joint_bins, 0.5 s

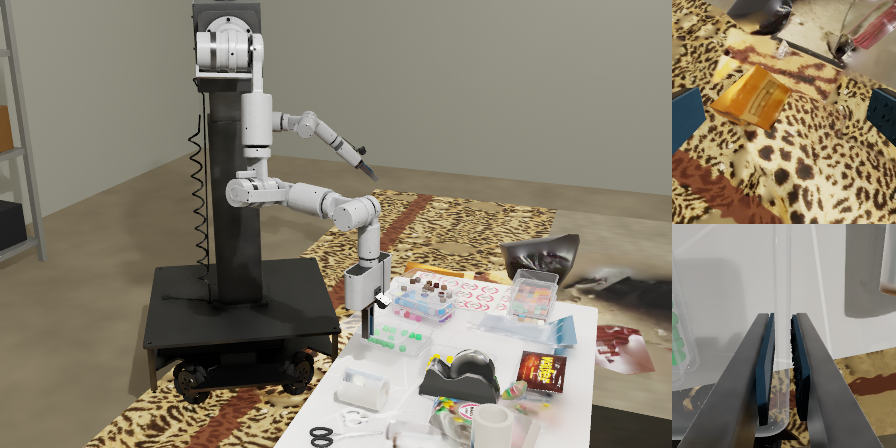R joints -93 75 138 -81 12 90 -7, 289 -620 110, 1 0 -100, -67 -74 0, 9. L joints -80 -91 105 -98 18 43 -22, 514 399 203, 73 -2 -68, 0 -100 3, 94. Torso joints 69. Base. Camera -46 -2175 968, 15 93 -34, 99 -16 0

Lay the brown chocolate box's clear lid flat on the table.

130 122 125 190 132 74 116 8 128 128 128 128 128 128 128 255 128 128 128 128
